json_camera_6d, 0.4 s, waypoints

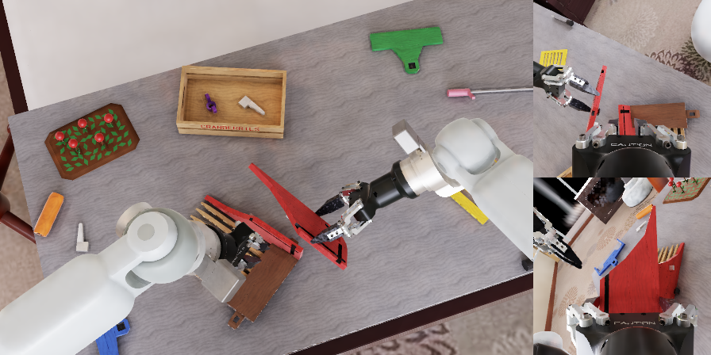R 84 89 1254, -81 47 35, 12 -46 88, 89. L -8 125 1173, 44 13 89, -57 81 16, 25. Camera 1458, 0 -33 -95
{"right": {"position": [0.084, 0.089, 1.254], "rotation": [-0.570, -0.758, -0.315, 0.118, -0.456, 0.882], "gripper": 0.089}, "left": {"position": [-0.008, 0.125, 1.173], "rotation": [0.697, 0.574, -0.430, -0.568, 0.808, 0.159], "gripper": 0.025}}

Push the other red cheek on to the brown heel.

{"right": {"position": [0.060, 0.108, 1.239], "rotation": [-0.518, -0.806, -0.286, 0.059, -0.368, 0.928], "gripper": 0.048}, "left": {"position": [0.002, 0.116, 1.162], "rotation": [0.643, 0.678, -0.356, -0.664, 0.726, 0.182], "gripper": 0.026}}
